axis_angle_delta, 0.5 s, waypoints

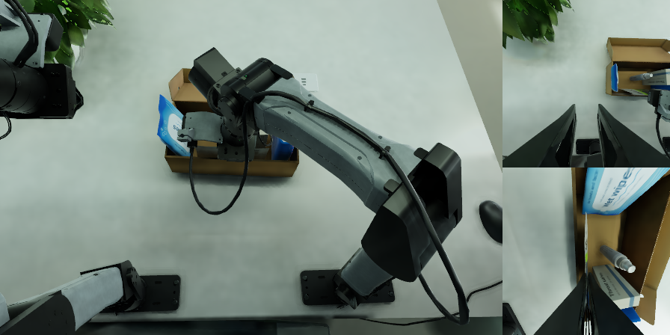R 277 18 133, 15 12 -98, 99 -5 14, 3. L 278 269 299, 47 -1 -88, -1 -100 1, 32. Camera -1 14 699, 38 -6 -92, -3 -100 5

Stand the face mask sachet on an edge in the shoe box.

right position: 0.2 -0.2 -1.4; rotation: 0.57 -0.82 0.02 2.0; gripper: 0.0
left position: 0.0 0.0 0.0
